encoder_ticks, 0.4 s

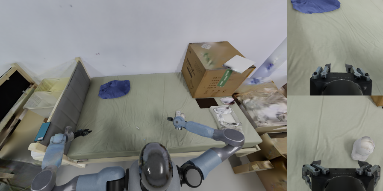R joints -132 -27 87 117 138 -10 60, 518 -291 145, 53 -13 -84, -21 -98 2, 102. L joints 31 9 22 -75 -75 17 52, 442 570 159, 54 -41 -73, -42 -89 18, 42. Camera -61 39 1261, 64 -2 -77, -6 -100 -2
551,1740,3039,3383,3622,1938,2736,102,2406,2147,2303,1196,1191,2245,2639,42

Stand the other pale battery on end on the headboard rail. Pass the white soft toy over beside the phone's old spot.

592,1866,3032,3408,3623,1945,2794,103,2371,1976,2232,1180,1396,2306,2685,42
